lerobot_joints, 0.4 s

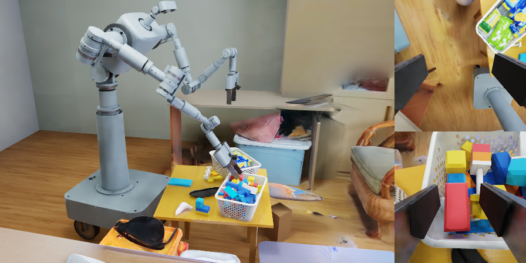R joints 12 103 -26 -33 33 41 89, 627 -81 126, 61 2 -79, 5 -100 1, 52. L joints -156 -89 103 -113 -7 132 -15, 452 400 392, 0 -1 -100, -3 -100 1, 88. Camera 1004 -1737 983, -32 88 -34, 94 34 0
{"right_j1.pos": 11.5, "right_j2.pos": 103.0, "right_j3.pos": -26.1, "right_j4.pos": -33.3, "right_j5.pos": 33.5, "right_j6.pos": 40.7, "right_j7.pos": 89.1, "right_grip.pos": 59, "left_j1.pos": -155.5, "left_j2.pos": -89.2, "left_j3.pos": 103.1, "left_j4.pos": -113.2, "left_j5.pos": -7.5, "left_j6.pos": 131.7, "left_j7.pos": -15.0, "left_grip.pos": 100}

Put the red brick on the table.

{"right_j1.pos": 11.1, "right_j2.pos": 103.4, "right_j3.pos": -25.9, "right_j4.pos": -32.3, "right_j5.pos": 33.8, "right_j6.pos": 40.2, "right_j7.pos": 88.4, "right_grip.pos": 60, "left_j1.pos": -155.5, "left_j2.pos": -89.2, "left_j3.pos": 103.1, "left_j4.pos": -113.2, "left_j5.pos": -7.5, "left_j6.pos": 131.7, "left_j7.pos": -15.0, "left_grip.pos": 100}
